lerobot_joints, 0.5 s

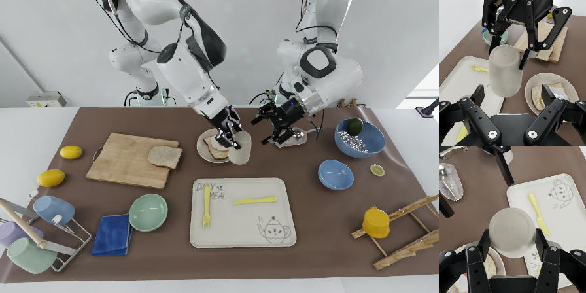R joints 37 10 -4 -105 38 140 -64, 554 50 245, 17 59 -79, 96 -26 1, 62. L joints -38 -8 16 -130 -69 134 102, 528 110 245, 21 -80 -57, -97 -26 1, 88. Camera 981 -35 795, -59 3 -81, 3 100 1
{"right_j1.pos": 37.2, "right_j2.pos": 9.9, "right_j3.pos": -4.4, "right_j4.pos": -105.2, "right_j5.pos": 37.6, "right_j6.pos": 139.7, "right_j7.pos": -63.7, "right_grip.pos": 71, "left_j1.pos": -37.7, "left_j2.pos": -8.5, "left_j3.pos": 15.6, "left_j4.pos": -129.5, "left_j5.pos": -68.7, "left_j6.pos": 133.7, "left_j7.pos": 102.2, "left_grip.pos": 100}

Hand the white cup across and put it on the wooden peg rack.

{"right_j1.pos": 37.1, "right_j2.pos": 8.8, "right_j3.pos": -4.1, "right_j4.pos": -106.1, "right_j5.pos": 38.0, "right_j6.pos": 139.4, "right_j7.pos": -64.2, "right_grip.pos": 26, "left_j1.pos": -37.6, "left_j2.pos": -7.9, "left_j3.pos": 15.4, "left_j4.pos": -128.7, "left_j5.pos": -69.4, "left_j6.pos": 133.7, "left_j7.pos": 103.1, "left_grip.pos": 100}
